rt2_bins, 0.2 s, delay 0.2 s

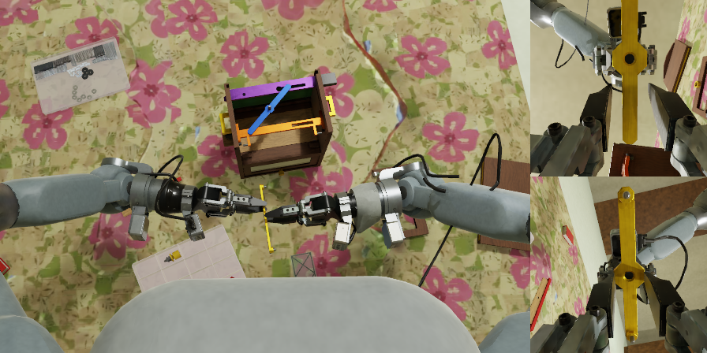R 264 -8 267, -13 99 2, 15 0 99, 26. L 286 10 262, -13 -99 1, -15 1 -99, 29. Camera 97 6 1200, 26 0 -97, -2 -100 0

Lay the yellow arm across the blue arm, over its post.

0 128 128 128 128 128 128 255 128 127 128 127 128 128 255
